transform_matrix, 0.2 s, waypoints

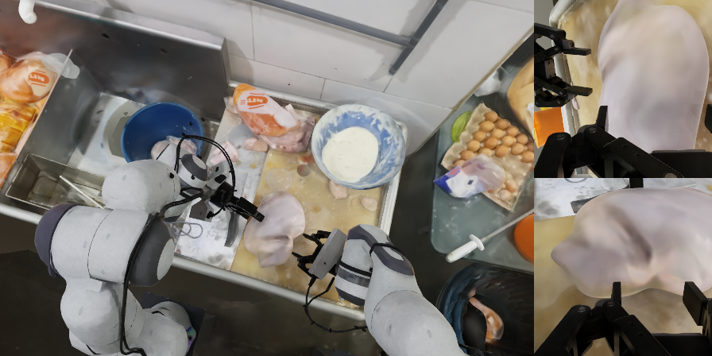R 333 -24 334, 21 74 -65, 96 -28 -1, 60. L 375 128 332, -21 -82 -54, 11 53 -84, 88. Camera 154 30 1518, 29 8 -95, 27 -96 0
right matrix: 0.185 0.961 0.206 0.333 0.618 -0.277 0.735 -0.024 0.764 -0.009 -0.646 0.334; gripper: 0.060
left matrix: -0.971 0.108 -0.212 0.375 0.237 0.525 -0.817 0.128 0.023 -0.844 -0.536 0.332; gripper: 0.088

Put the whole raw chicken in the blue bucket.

right matrix: 0.163 0.966 0.200 0.335 0.621 -0.258 0.740 -0.016 0.767 0.003 -0.642 0.322
left matrix: -0.967 0.135 -0.218 0.379 0.256 0.516 -0.818 0.120 0.002 -0.846 -0.533 0.321
